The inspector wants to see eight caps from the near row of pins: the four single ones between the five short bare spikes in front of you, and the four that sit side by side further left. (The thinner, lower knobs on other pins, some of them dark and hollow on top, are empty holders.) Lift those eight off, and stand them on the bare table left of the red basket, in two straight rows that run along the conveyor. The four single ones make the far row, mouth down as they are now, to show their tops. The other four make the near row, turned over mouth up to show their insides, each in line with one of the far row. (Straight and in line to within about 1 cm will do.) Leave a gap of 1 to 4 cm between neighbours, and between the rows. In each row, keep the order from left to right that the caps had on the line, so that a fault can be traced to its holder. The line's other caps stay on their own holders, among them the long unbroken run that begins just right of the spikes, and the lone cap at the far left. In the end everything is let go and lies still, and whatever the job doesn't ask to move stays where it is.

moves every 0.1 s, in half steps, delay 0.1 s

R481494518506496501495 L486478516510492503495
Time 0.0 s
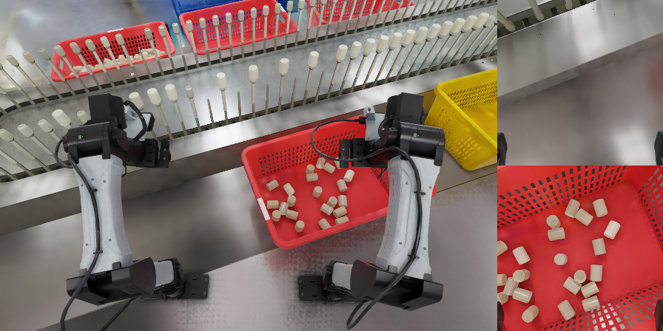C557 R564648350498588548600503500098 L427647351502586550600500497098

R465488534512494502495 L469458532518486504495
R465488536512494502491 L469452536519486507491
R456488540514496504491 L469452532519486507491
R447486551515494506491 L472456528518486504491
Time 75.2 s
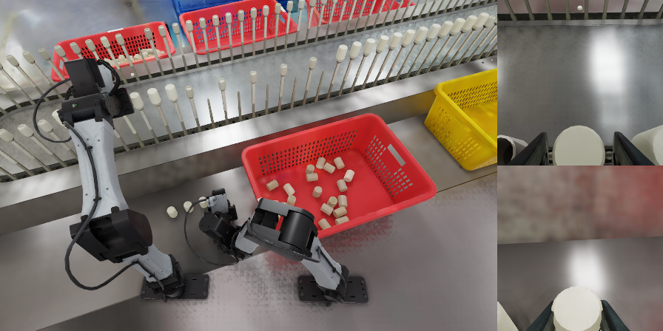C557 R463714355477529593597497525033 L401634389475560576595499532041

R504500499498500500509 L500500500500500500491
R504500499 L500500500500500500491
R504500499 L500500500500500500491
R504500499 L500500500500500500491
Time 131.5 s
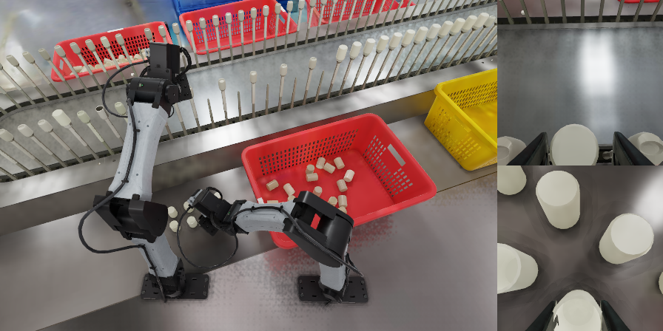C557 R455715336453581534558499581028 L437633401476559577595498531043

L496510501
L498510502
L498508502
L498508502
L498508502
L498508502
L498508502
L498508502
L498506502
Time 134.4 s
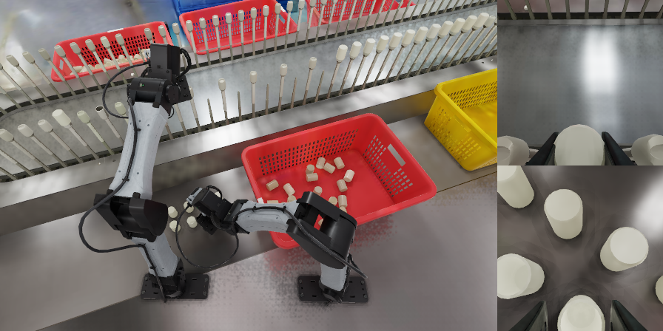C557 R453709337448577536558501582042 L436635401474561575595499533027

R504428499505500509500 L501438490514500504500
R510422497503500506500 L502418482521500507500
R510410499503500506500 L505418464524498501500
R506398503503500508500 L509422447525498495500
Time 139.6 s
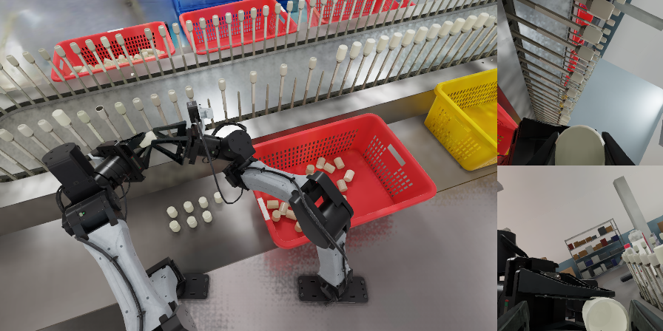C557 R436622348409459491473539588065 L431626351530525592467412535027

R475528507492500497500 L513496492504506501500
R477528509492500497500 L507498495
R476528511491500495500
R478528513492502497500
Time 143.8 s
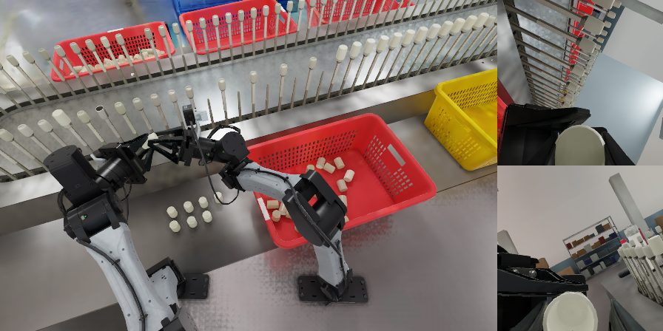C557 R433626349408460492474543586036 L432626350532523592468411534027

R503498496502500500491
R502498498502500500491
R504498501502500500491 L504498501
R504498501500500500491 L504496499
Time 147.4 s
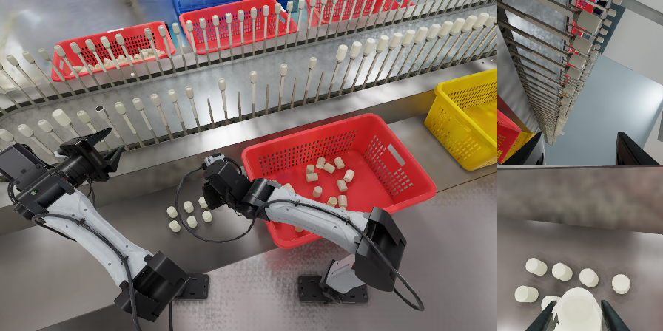C557 R464677342451571550582520553028 L412625350533524591468412535048

R529550506501534466500
R527556506502534470500
R525544506503526478500
R518548504502520486500
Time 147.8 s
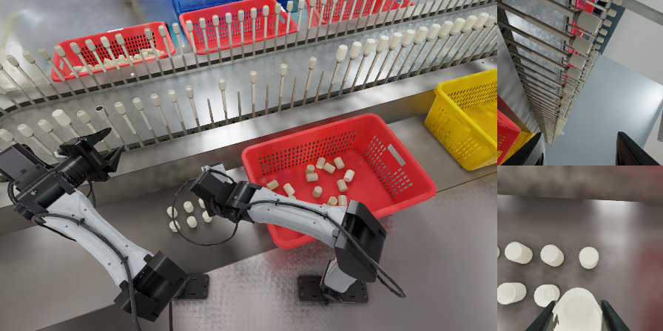C557 R468688341474581553591502541028 L412625350533524591468412535048

R514554504503516492500
R514576498501514490500
R519572493499510490500
R521580491499506490500
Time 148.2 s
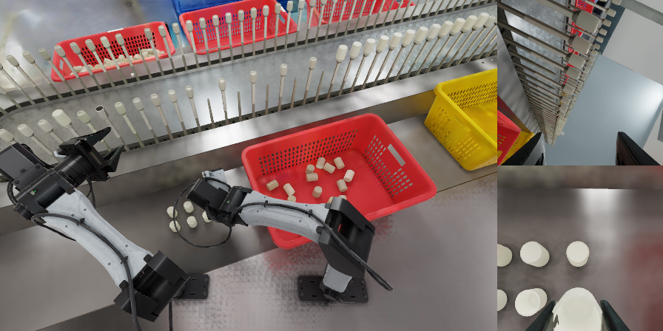C557 R469696341481581555593498536028 L412624350533524591468412535048

R519582493501504494500
R521592491499504492500
R524580487497504490500
R524566487497502492500
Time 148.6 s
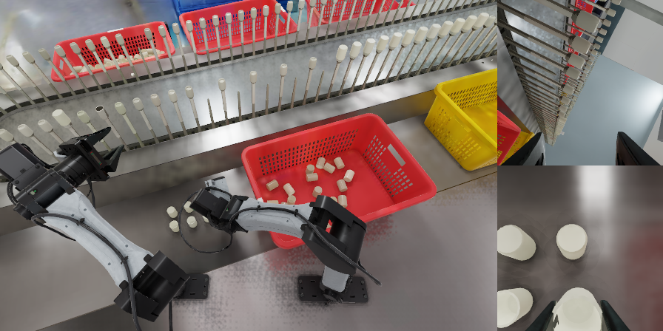C557 R470708341482582555594497535027 L412624350533524591468412535048

R519554491499502494500
R521554491499502494500
R524552489499502494500
R515534494
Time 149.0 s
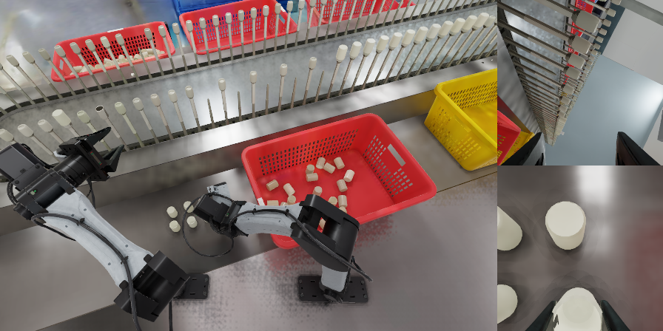C557 R471714340483582555594497535027 L412624350533524591468412535048

R506518497502502498500
R498508502
R494502503503502505500
R491500505503502505500
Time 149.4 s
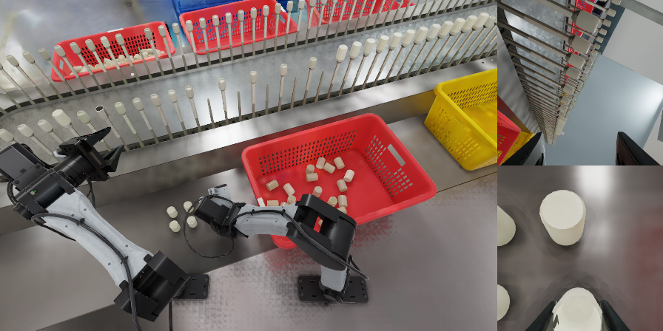C557 R470715340483582555594497535027 L412624350533524591468412535048

R489496505503502505500
R491496505
R494496503
R496496501
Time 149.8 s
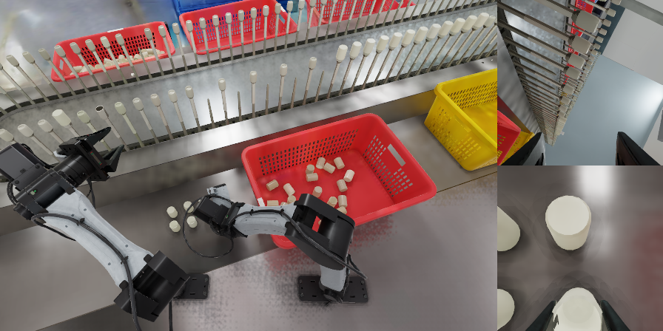C557 R469715341482581555594497535027 L412624350533524591468412535048

R496498501
R496498501
R496498501
R496496501
R496496501
R498496502
R498498502
R498498502
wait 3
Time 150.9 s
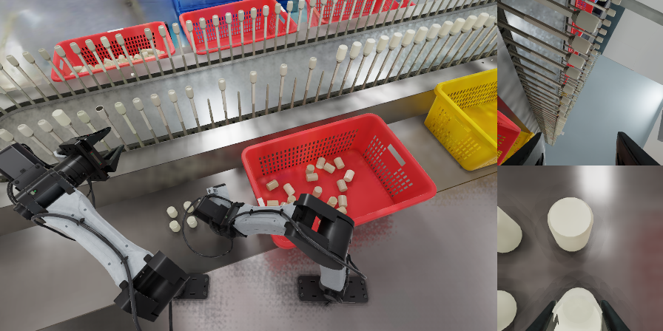C557 R469715341482581556594498534027 L412624350533524591468412535048

hold
hold
hold
R500500500500500500515
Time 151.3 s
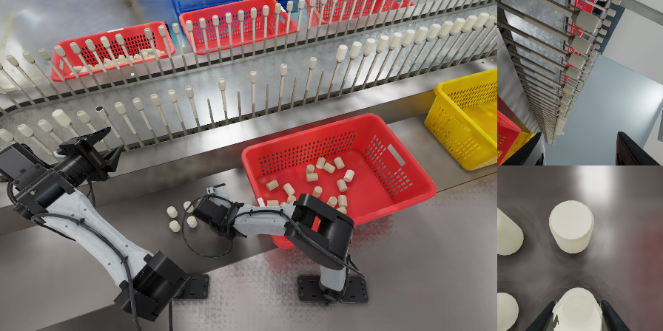C557 R469715341482581556594498534028 L412624350533524591468412535048

R500500500500500500515
R500500500500500500508
hold
hold
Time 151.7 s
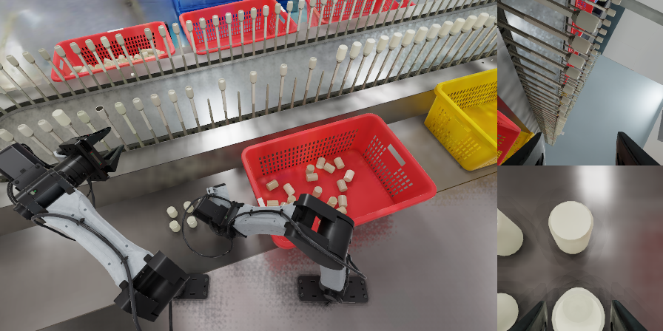C557 R469715341482581556594498534042 L412624350533524591468412535048

hold
R496474499503498508500
R492446501506498515500
R490416497507496521500
R491390495509494525500
R495378477506490517500
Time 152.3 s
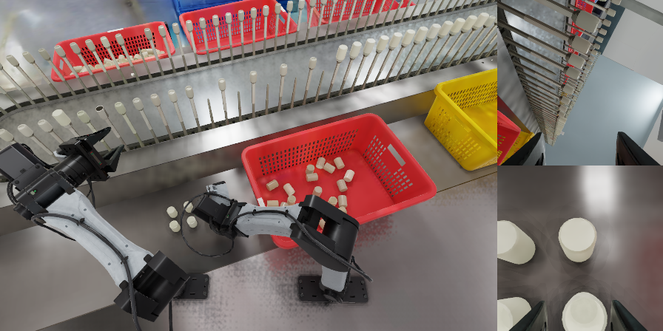C557 R467706342475576559594505534042 L412624350533524591468412535048

R499378460499486506500
R497374449496480501500
R495368447496478501500
R498402459497484495500
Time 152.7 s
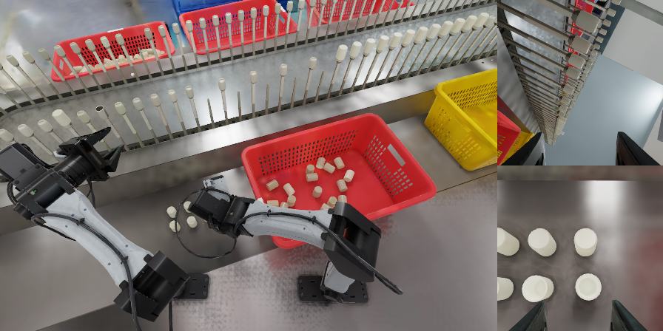C557 R468689335474579556592502539042 L412624350533524591468412535048

R498438471499490490500
R500472484499494492500
R501490494
R504500499
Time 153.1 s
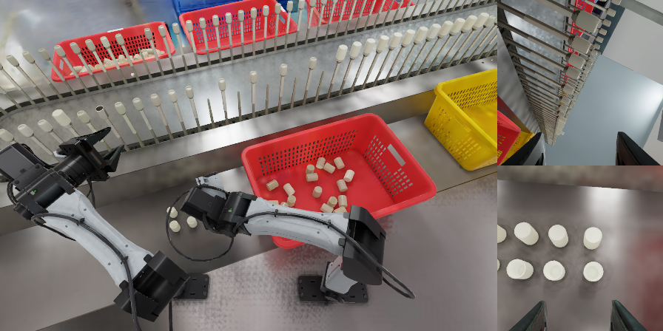C557 R467682331474580555590500543042 L412624350533524591468412535048

R506500499
R506498499
R506498499
R504498499
R504498499
R504498499
R504498499
R504498499
R504498499
hold
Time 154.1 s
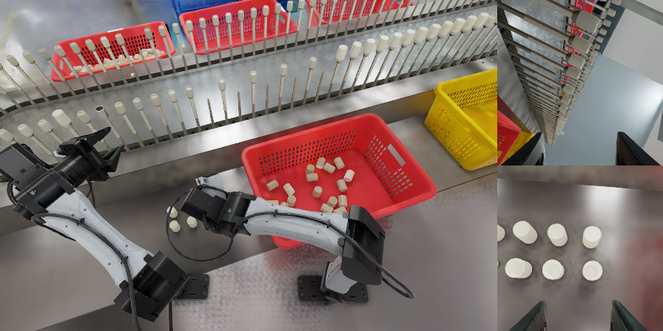C557 R468682331475580554590499543042 L412624350533524591468412535048

hold
hold
hold
hold
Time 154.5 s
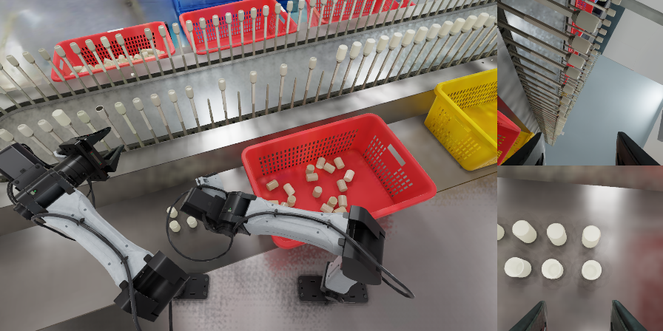C557 R468682331475580554590499543042 L412624350533524591468412535048

hold
hold
hold
hold
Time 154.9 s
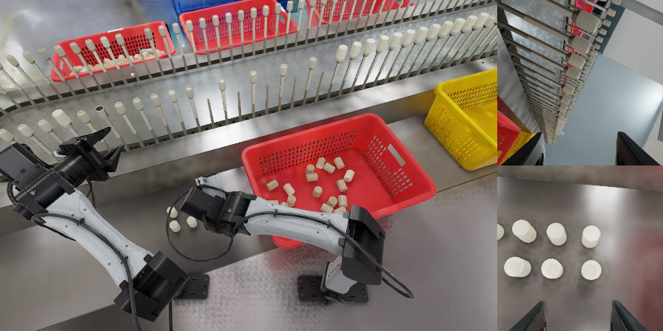C557 R468682331475580554590498544042 L412624350533524591468412535048

hold
hold
hold
hold
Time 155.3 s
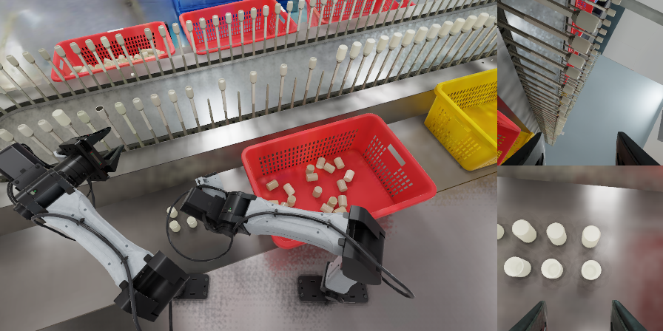C557 R468682331475580554590498544042 L412624350533524591468412535048

hold
hold
hold
hold
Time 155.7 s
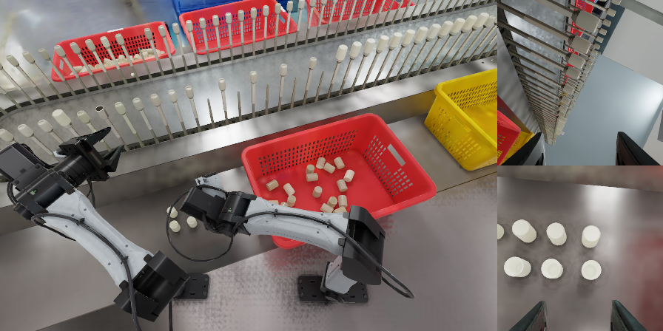C557 R468682331475580554590498544042 L412624350533524591468412535048

done
